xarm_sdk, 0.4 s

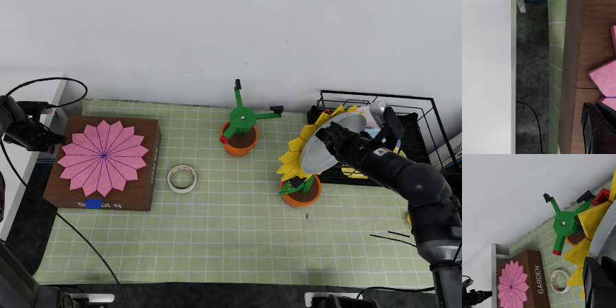R 328 -238 388, 75 37 -55, -18 -69 -70, 4. L 410 435 139, 14 0 -99, -1 -100 0, 0. Camera 5 -2 893, 47 -7 -88, -1 -100 8
right.set_servo_cartesian([328.1, -237.7, 387.7, -128.0, -26.7, -44.6])
right.set_gripper_position(31)
left.set_servo_cartesian([410.3, 435.0, 139.0, 179.8, -7.8, -0.3])
left.set_gripper_position(0)

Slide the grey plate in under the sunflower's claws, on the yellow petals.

right.set_servo_cartesian([329.7, -236.4, 383.8, -127.6, -26.5, -45.2])
right.set_gripper_position(2)
left.set_servo_cartesian([410.3, 434.9, 139.0, 179.8, -7.8, -0.3])
